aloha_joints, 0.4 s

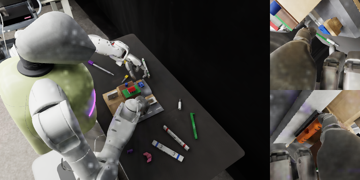R joints 12 -31 54 110 -130 30 -24, 390 -63 48, 4 35 -94, -100 6 -2, 62, tips -48 -57 204, -46 -130 202, -20 -74 103, 1 -77 96, 20 -84 87. L joints 61 -42 10 67 -80 11 19, 499 91 83, -20 -73 -66, 98 -17 -12, 45, tips -49 66 202, -47 121 202, -20 74 102, 0 76 96, 18 82 86. Camera 68 -598 1023, 30 52 -80, 86 -50 0
[1.059, -0.729, 0.177, 1.168, -1.397, 0.197, 0.333, 0.48, -0.049, 0.066, 0.202, -0.047, 0.121, 0.202, -0.020, 0.074, 0.102, 0.000, 0.076, 0.096, 0.018, 0.082, 0.086, 0.210, -0.539, 0.942, 1.915, -2.278, 0.520, -0.422, 0.65, -0.048, -0.057, 0.204, -0.046, -0.130, 0.202, -0.020, -0.074, 0.103, 0.001, -0.077, 0.096, 0.020, -0.084, 0.087]

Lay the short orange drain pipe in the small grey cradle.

[1.059, -0.729, 0.177, 1.168, -1.397, 0.197, 0.333, 0.51, -0.049, 0.066, 0.202, -0.046, 0.120, 0.202, -0.020, 0.074, 0.102, 0.000, 0.076, 0.096, 0.018, 0.082, 0.086, 0.210, -0.539, 0.943, 1.914, -2.278, 0.521, -0.421, 0.67, -0.048, -0.057, 0.204, -0.046, -0.130, 0.202, -0.020, -0.074, 0.103, 0.001, -0.077, 0.096, 0.020, -0.084, 0.087]
